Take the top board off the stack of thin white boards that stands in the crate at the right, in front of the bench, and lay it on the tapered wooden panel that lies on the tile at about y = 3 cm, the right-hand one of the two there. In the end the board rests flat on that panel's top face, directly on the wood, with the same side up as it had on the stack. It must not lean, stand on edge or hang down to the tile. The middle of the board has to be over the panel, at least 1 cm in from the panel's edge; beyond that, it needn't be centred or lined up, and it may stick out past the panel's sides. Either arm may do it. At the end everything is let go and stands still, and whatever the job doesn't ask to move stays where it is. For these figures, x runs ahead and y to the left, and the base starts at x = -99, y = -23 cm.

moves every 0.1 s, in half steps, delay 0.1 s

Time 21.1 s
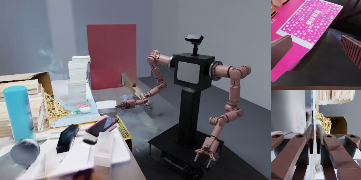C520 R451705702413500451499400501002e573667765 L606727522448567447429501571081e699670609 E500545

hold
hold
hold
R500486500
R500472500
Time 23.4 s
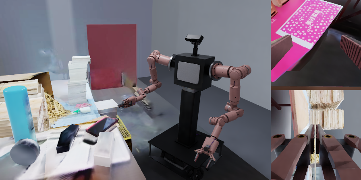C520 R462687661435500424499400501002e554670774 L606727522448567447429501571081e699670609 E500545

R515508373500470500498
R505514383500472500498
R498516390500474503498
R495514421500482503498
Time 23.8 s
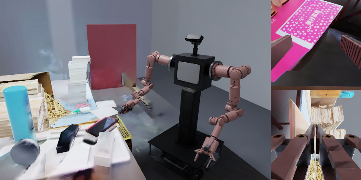C520 R464691635453500412499400500002e535671765 L606727522448567447429501571081e699670609 E500545

R492510449500488500498
R496504476500494500498
R496502496
hold
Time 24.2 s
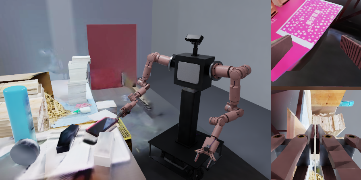C520 R463692628458500409499400500002e528669758 L607727522449567447429501570081e699670609 E500545

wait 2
R501508501
R503516503
R501528504
R501536504
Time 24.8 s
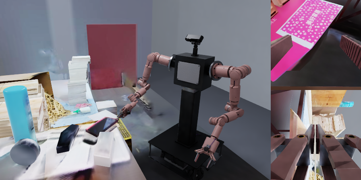C520 R464695629458500409500400500002e529669756 L607727522449567447429501570081e699670609 E500545

R500530503
R500522500
R500518500
R500514500
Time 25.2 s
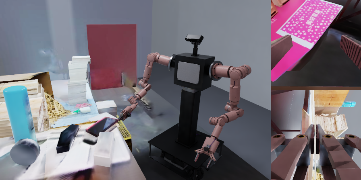C520 R464701629458500409500400500002e530669753 L607727522449567447429501570081e699670609 E500545

R500506500
hold
hold
hold
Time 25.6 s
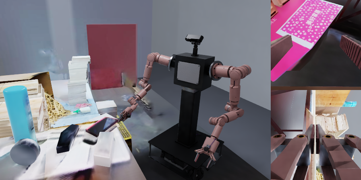C520 R464702629458501409500400500002e531669752 L607727522449567447429501570081e699670609 E500545

R500500500499500499530
R500502500499500499530
R500502500500500500523
R500500500500500500506
hold
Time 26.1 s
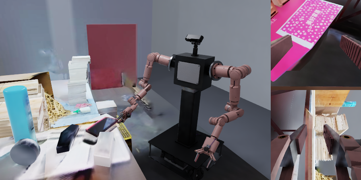C520 R464702629458500409500400500031e531669753 L607727522449567447429501570081e699670609 E500545

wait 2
R506500511
R511500523
R521502544
R528504562
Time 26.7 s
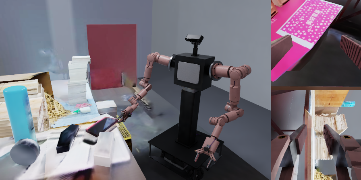C520 R467701634458499409500400501031e534670758 L607727522449567447429501570081e699670609 E500545

R531506568
R531504565
R524504550
R515504535
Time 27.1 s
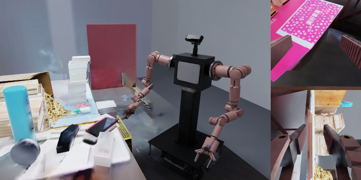C520 R473702647458500409500400500031e539671771 L606727522448567447429501570081e699670609 E500545

R507504516
R501502504
hold
hold
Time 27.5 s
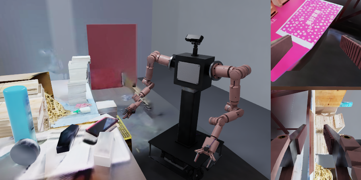C520 R474702649458500409500400500031e541671774 L606727522448567447429501571081e699670609 E500545

hold
hold
hold
hold
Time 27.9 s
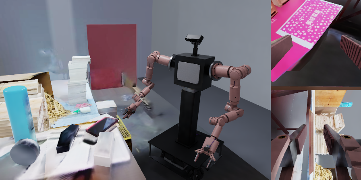C520 R474702649458500409500400500031e541671774 L606727522448567447429501571081e699670609 E500545

hold
hold
hold
hold
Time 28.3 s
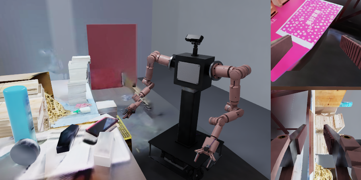C520 R474701649458500409500400500031e541671774 L606727522448567447429501571081e699670609 E500545

hold
hold
hold
hold
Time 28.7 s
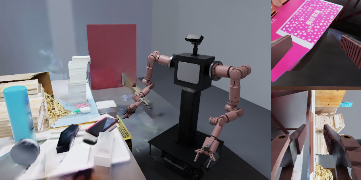C520 R474701649458500409500400500031e541671774 L606727522448567447429501571081e699670609 E500545

done
